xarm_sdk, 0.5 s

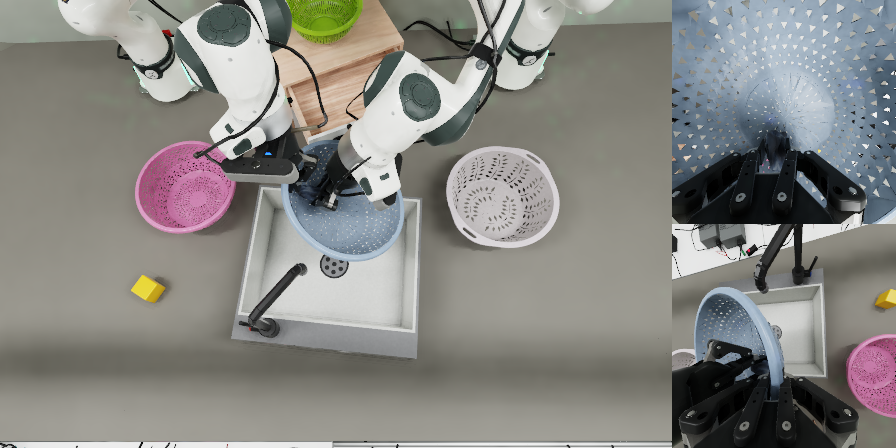R 499 -85 305, 18 12 -98, -13 -98 -15, 12. L 500 -38 254, 3 -47 -88, 97 -21 14, 35. Camera 843 23 1026, -34 -3 -94, 1 100 -4
right.set_servo_cartesian([498.9, -84.5, 305.0, -171.5, -9.0, -8.9])
right.set_gripper_position(113)
left.set_servo_cartesian([499.6, -37.7, 254.1, 170.8, 26.8, 73.8])
left.set_gripper_position(333)

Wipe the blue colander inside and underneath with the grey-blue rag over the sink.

right.set_servo_cartesian([496.9, -84.2, 302.7, -171.8, -8.6, -8.9])
right.set_gripper_position(0)
left.set_servo_cartesian([566.6, -20.1, 238.0, 171.3, 25.0, 74.8])
left.set_gripper_position(0)
